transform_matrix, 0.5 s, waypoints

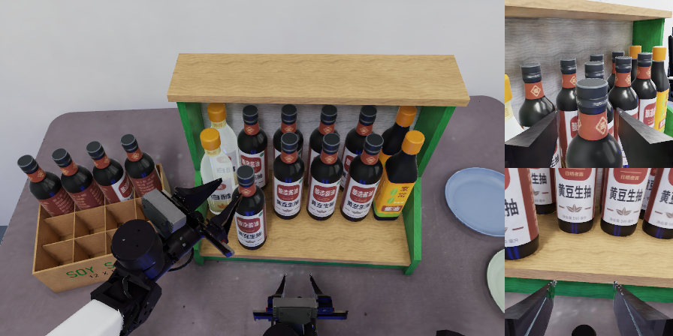R 278 -44 99, 97 -1 -26, 0 -100 2, 46. L 360 84 296, 74 -67 5, -67 -74 -2, 46. Camera -21 3 871, 60 5 -80, 2 -100 -5
right matrix: 0.258 -0.002 0.966 0.278 0.018 -1.000 -0.007 -0.044 0.966 0.019 -0.258 0.099; gripper: 0.046
left matrix: -0.054 -0.667 0.743 0.360 0.019 -0.744 -0.667 0.084 0.998 -0.022 0.053 0.296; gripper: 0.046

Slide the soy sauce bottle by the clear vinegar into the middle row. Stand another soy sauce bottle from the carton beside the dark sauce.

right matrix: 0.260 0.000 0.965 0.279 0.016 -1.000 -0.005 -0.037 0.965 0.016 -0.260 0.099
left matrix: 0.010 -0.175 0.984 0.379 0.004 -0.984 -0.175 0.225 1.000 0.005 -0.009 0.248; gripper: 0.047
